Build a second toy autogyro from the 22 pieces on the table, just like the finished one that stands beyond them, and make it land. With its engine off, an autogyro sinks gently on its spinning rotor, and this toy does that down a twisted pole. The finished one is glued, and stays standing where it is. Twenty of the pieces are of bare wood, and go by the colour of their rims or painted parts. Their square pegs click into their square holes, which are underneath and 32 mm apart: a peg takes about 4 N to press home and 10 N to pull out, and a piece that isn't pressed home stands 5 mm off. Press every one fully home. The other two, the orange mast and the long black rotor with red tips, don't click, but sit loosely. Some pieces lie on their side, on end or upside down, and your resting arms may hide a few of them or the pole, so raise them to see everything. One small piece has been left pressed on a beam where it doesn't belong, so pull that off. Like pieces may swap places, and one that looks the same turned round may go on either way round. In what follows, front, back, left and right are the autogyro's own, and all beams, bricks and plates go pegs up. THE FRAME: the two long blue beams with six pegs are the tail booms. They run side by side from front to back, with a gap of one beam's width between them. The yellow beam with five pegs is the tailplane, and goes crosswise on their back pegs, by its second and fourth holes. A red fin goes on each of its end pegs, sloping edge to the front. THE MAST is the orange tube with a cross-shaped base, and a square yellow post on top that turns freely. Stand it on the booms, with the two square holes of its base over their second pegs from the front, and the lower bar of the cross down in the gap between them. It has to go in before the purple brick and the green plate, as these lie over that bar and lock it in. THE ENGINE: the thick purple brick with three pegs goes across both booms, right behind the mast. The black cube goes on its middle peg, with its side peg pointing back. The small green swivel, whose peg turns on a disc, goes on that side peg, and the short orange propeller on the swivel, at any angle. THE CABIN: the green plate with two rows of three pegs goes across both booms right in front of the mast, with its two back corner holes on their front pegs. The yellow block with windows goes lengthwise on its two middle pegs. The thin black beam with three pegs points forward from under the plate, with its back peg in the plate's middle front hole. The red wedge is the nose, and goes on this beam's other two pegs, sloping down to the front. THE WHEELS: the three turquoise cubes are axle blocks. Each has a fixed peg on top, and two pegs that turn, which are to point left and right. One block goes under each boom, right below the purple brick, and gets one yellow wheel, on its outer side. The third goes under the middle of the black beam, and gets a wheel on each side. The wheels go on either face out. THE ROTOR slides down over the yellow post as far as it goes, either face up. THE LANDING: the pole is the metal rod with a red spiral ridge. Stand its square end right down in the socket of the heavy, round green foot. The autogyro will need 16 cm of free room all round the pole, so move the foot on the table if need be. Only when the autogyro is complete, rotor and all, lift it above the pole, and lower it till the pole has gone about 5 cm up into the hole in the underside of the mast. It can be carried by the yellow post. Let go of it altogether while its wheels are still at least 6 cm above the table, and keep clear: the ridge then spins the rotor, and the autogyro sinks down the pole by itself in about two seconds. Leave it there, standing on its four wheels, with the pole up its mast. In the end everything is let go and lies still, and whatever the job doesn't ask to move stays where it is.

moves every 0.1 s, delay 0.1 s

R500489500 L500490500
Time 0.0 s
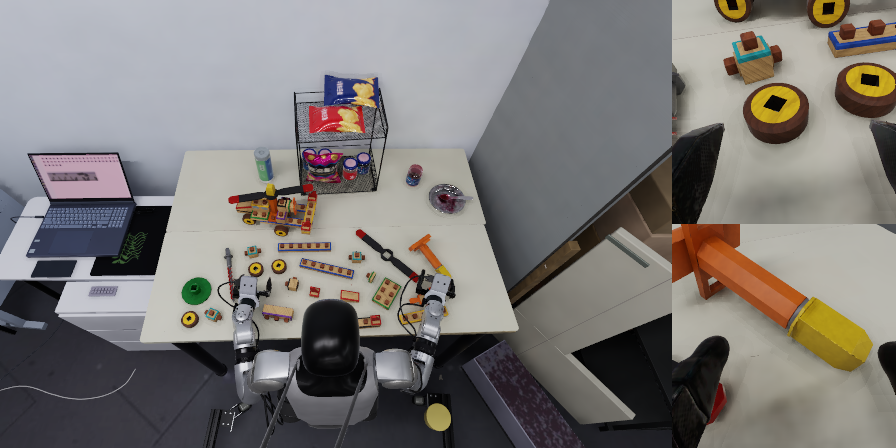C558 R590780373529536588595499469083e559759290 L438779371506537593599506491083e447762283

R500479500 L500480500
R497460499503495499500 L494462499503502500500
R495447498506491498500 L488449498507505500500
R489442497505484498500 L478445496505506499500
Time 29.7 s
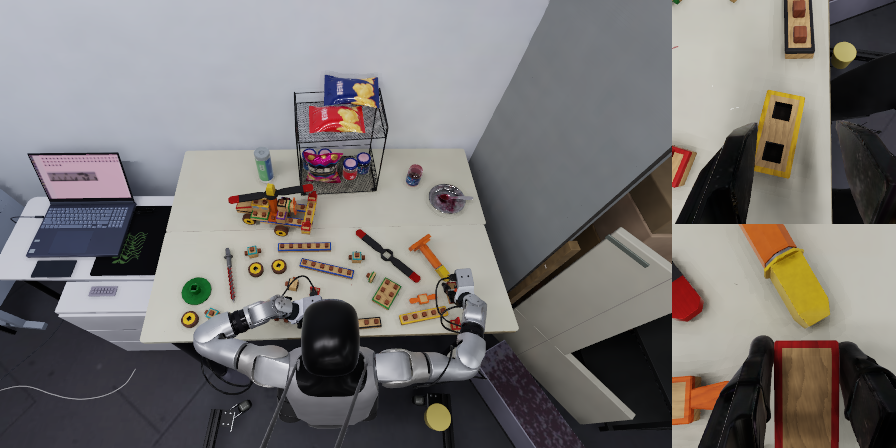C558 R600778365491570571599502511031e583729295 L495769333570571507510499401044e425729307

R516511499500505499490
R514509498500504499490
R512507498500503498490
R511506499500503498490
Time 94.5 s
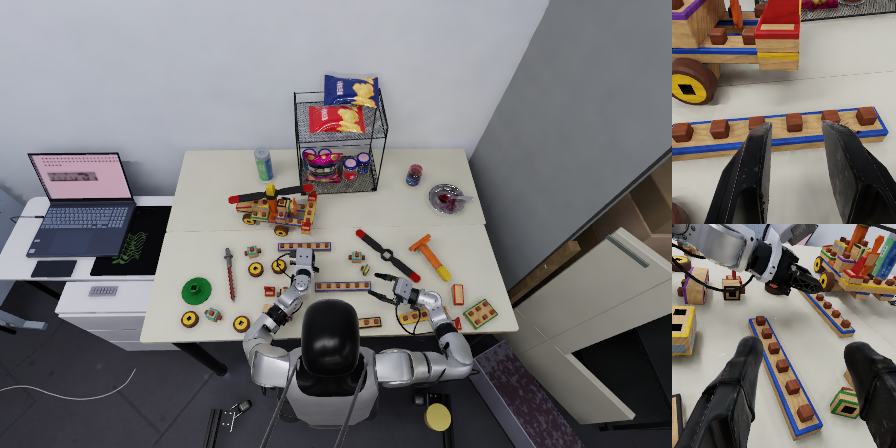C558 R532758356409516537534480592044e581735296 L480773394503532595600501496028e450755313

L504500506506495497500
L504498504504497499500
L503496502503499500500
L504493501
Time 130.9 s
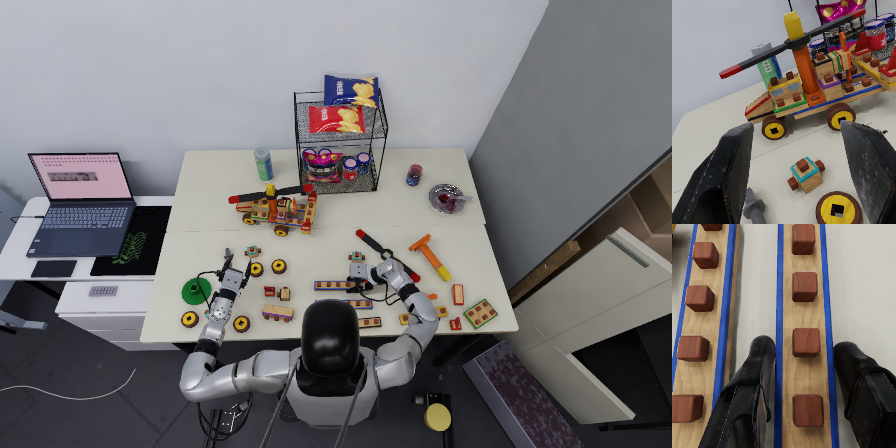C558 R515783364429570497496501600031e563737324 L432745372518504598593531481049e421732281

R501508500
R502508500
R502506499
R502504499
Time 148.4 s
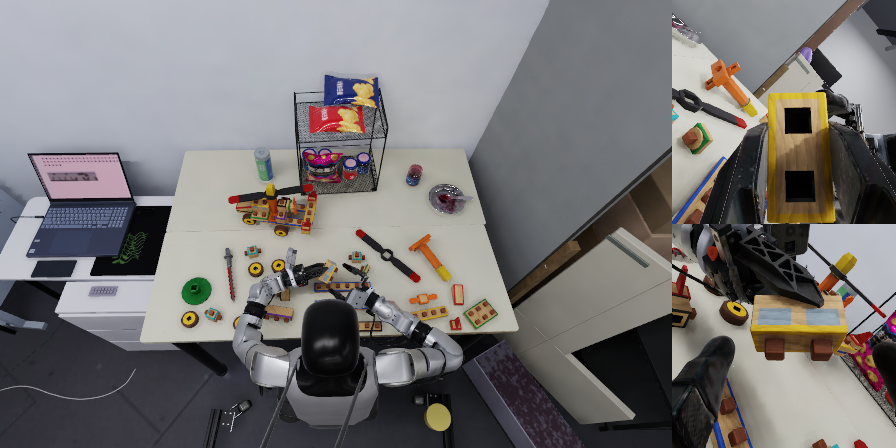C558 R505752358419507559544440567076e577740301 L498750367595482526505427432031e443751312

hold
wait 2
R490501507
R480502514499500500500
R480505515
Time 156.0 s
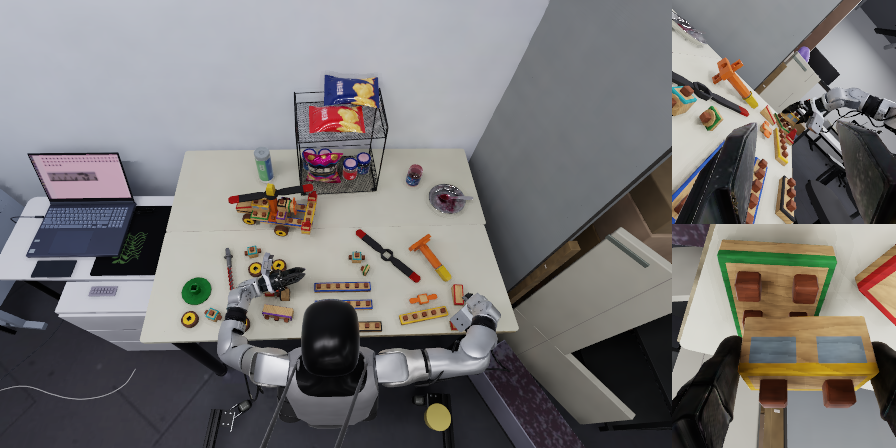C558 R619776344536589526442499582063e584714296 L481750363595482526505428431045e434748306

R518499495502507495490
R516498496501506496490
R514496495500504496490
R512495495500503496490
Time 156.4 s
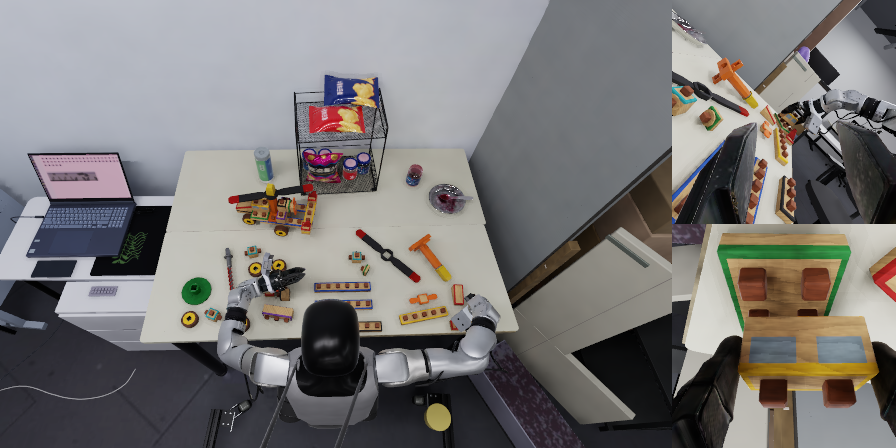C558 R621777344539588527446498584063e584716296 L481750363595482526505428431045e434748306

R511495495500502497490
R510494496500502497490
R511493496500503497490
R508496496499502497490
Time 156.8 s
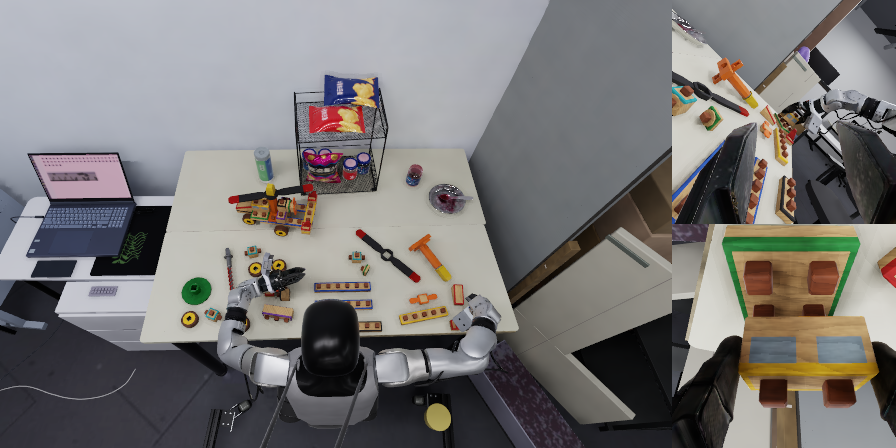C558 R622777344540588527446499584063e584716296 L481750363595482526505428431045e434748306

R506497498
R503498499
R502498500
hold
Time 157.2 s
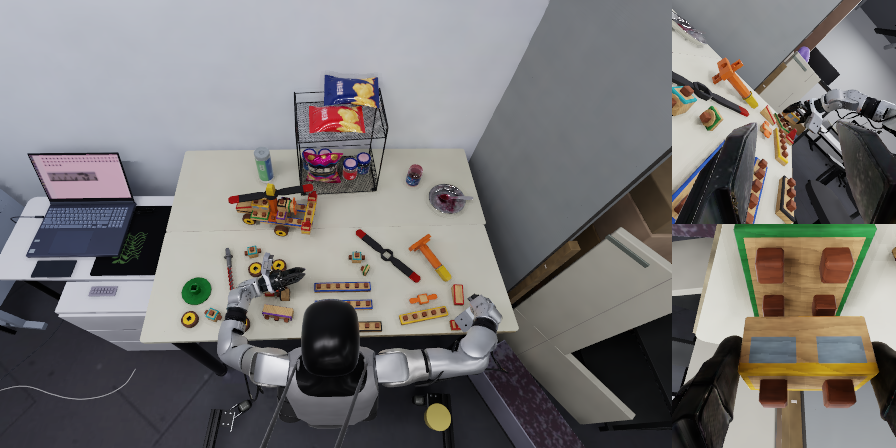C558 R624776343542587526447500585063e584715296 L481750363595482526505428431045e434748306

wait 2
R498503498500501501490
R497505497
R497505497499501501490
R498503500
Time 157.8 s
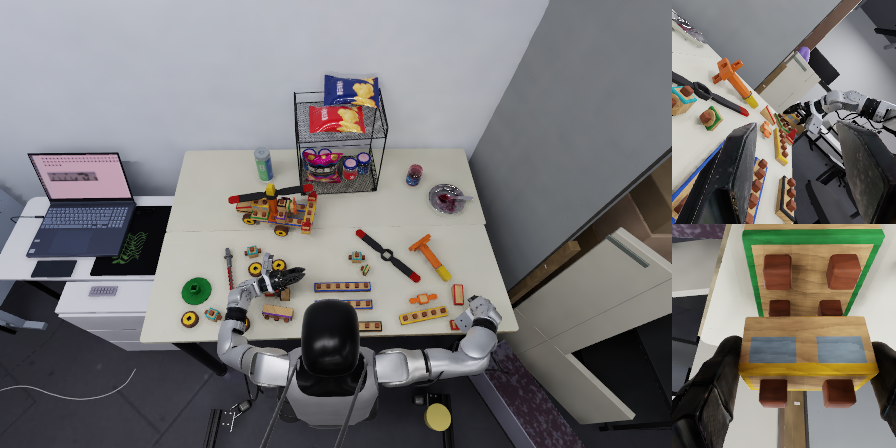C558 R624777342542587525448501585063e584715296 L481750363595482526505428431045e434748306

R499503500
R499505499
R498505500
R499504500
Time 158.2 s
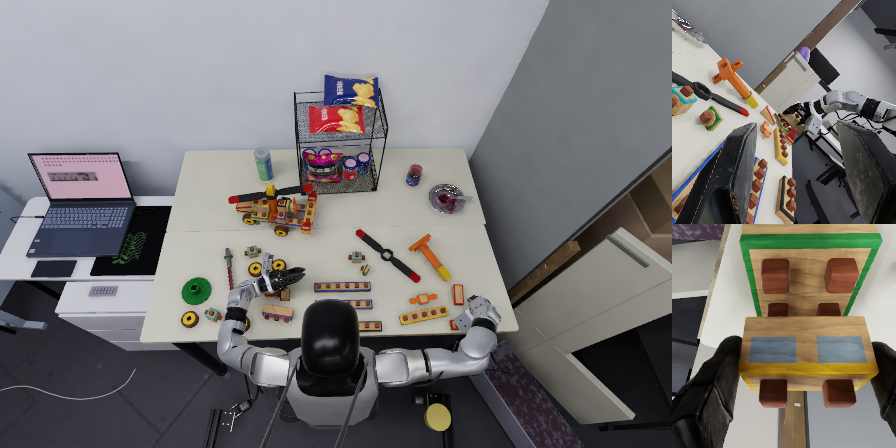C558 R623777342542587524449501586063e584716296 L481750363595482526505428431045e434748306

R499503500
R499502500
R498502500
R498502500
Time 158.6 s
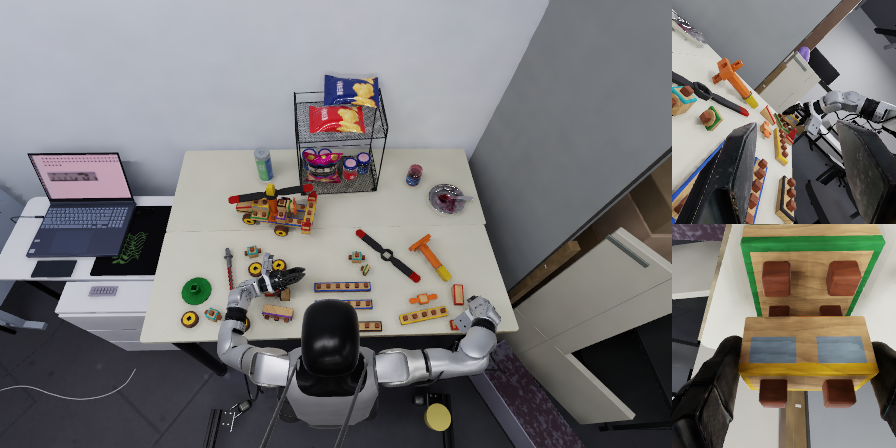C558 R624777342542587524449501586063e584716296 L481750363595482526505428431045e434748306

R498502500
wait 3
R500501500
R500502500
R500502500
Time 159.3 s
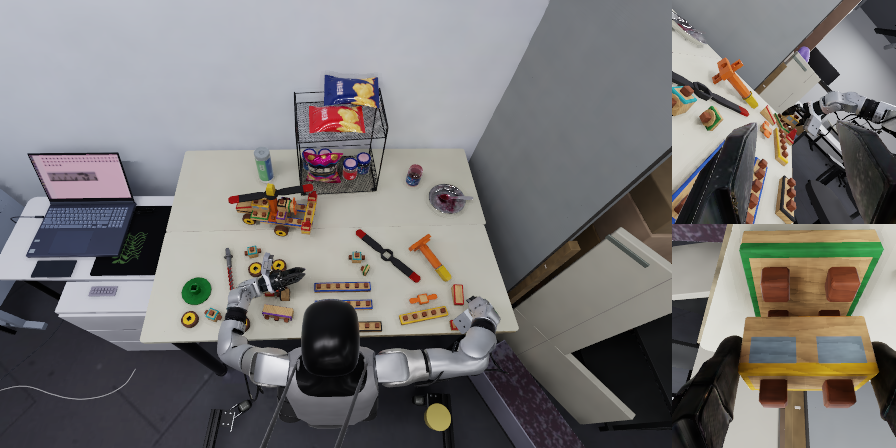C558 R623778342542588524448501586063e584716296 L481750363595482526505428431045e434748306

R501502500
R500502501
R499502501
R499502501
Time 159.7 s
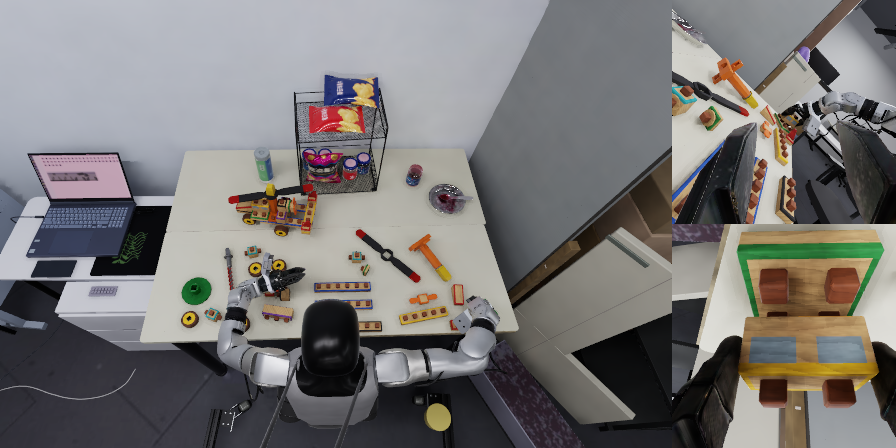C558 R623778342542587524449501586063e584717296 L481750363595482526505428431045e434748306

R500502501
R501502500
R501502498
R500501497
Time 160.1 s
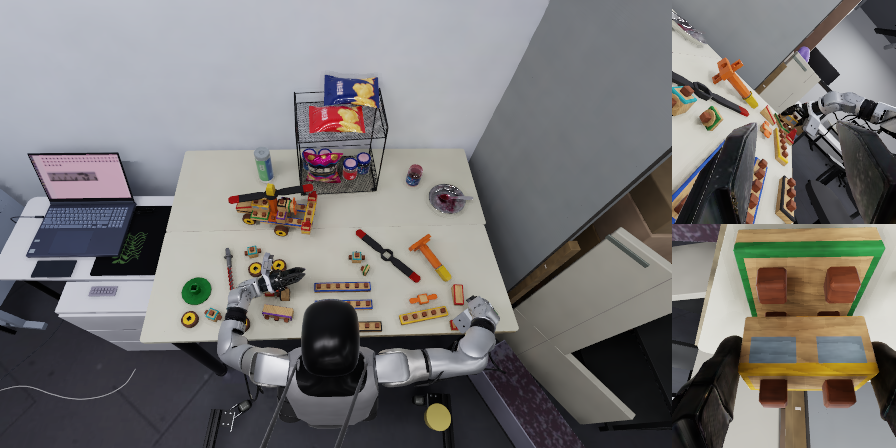C558 R623779342542588524449501586063e584717296 L481750363595482526505428431045e434748306

R500500497
R499500498
R499498500
R499498501
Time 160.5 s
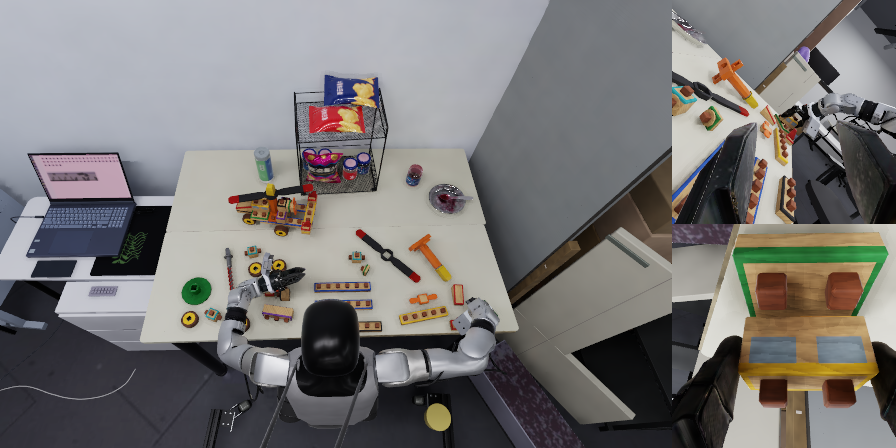C558 R623780341542588524449501586063e584717296 L481750363595482526505428431045e434748306

R498498502
R499498503
R500498504
R501499503
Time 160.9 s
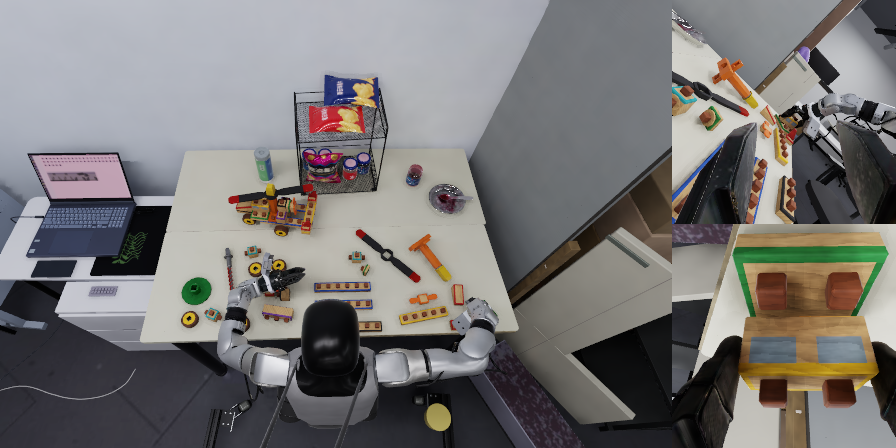C558 R623780342542588524449501586063e584717296 L481750363595482526505428431045e434748306

R503501501
R502501500
hold
hold
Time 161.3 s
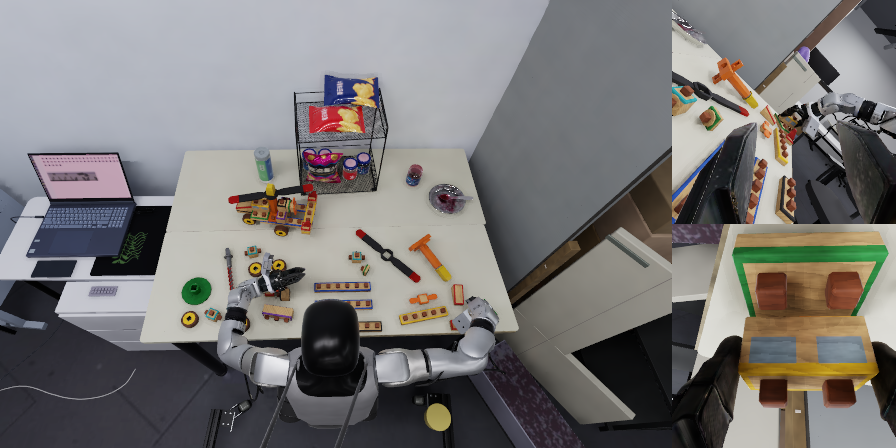C558 R623780342542588524449501586063e584718296 L481750363595482526505428431045e434748306

hold
R499504499
R499507498499500501490
R498510498
R497510497
R496512495497499502490
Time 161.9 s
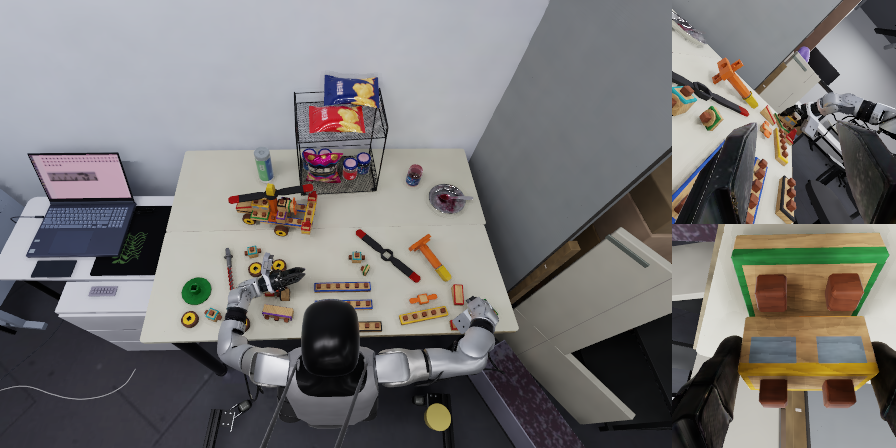C558 R624780343542587525449500586063e584718296 L481750363595482526505428431045e434748306

R494514495497499503490
R494514494497499503490
R494513494497499503490
R494511495497499502490
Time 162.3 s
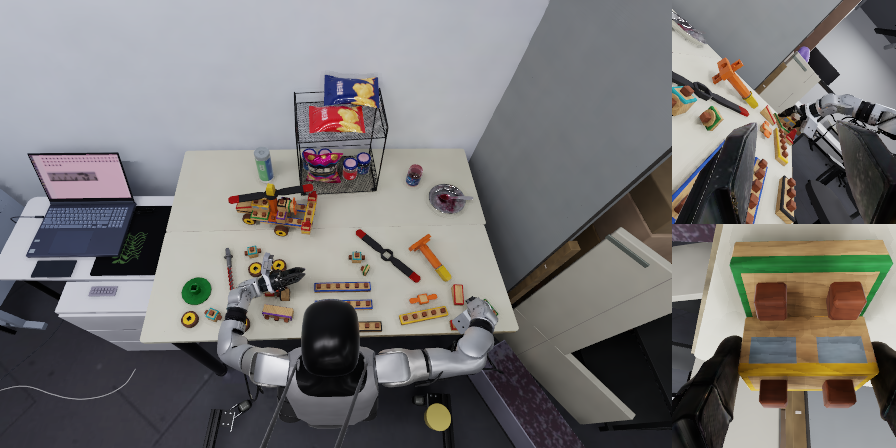C558 R624781343542587525449500586063e584719297 L481750363595482526505428431045e434748306

R494511494497499502490
R494512494497499503490
R494513494497499503490
R494513494497499503490
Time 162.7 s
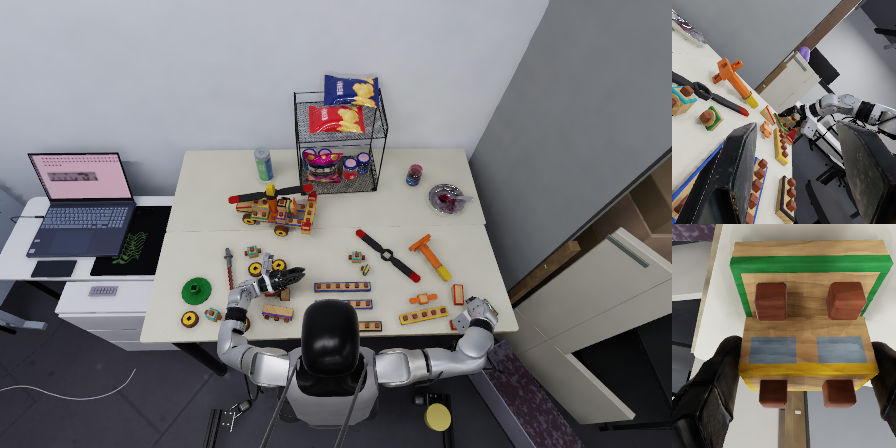C558 R624781343542587525449500586063e584719297 L481750363595482526505428431045e434748306

R493513493497500503490
R493513493497500503490
R493513494497500503490
R493513494497499503490
R493513494497499503490
R493513494497499503490
R493513493497500503490
R493513493497500503490
R493513494497500503490
R493513494497499503490
R493513493497499503490
R493513493497500503490
R493513494497500503490
R495507495498500502490
R497502497498500501490
R497500498
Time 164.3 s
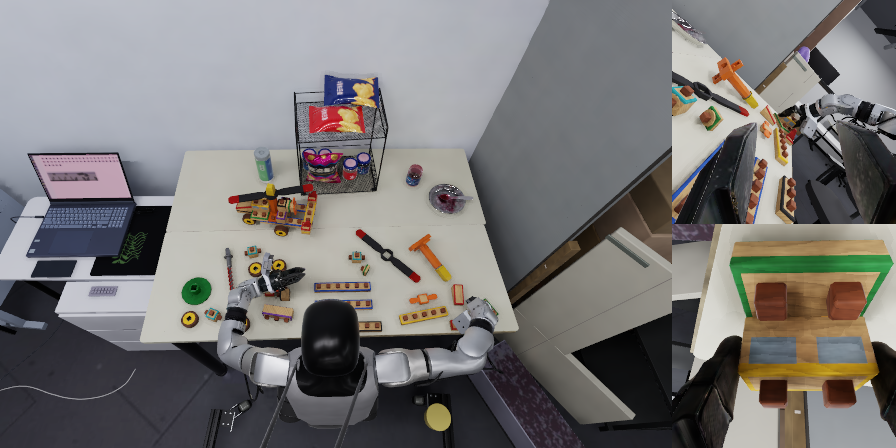C558 R624781343543587525449500586063e584719297 L481750363595482526505428431045e434748306

R498499498499500501490
R499489498
R499481499
R488472504497494500490
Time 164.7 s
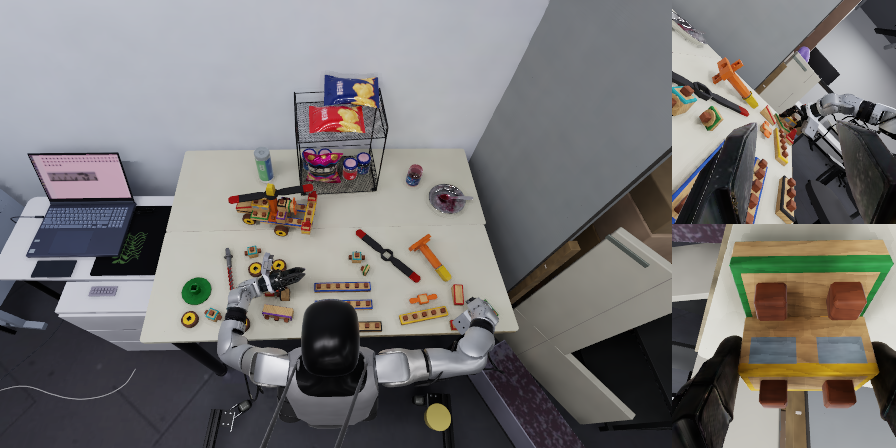C558 R624780342542588524449502586063e584717296 L481750363595482526505428431045e434748306

R477467508494488499490
R464468511492482499490
R457471513492481499490
R456477513494482498490
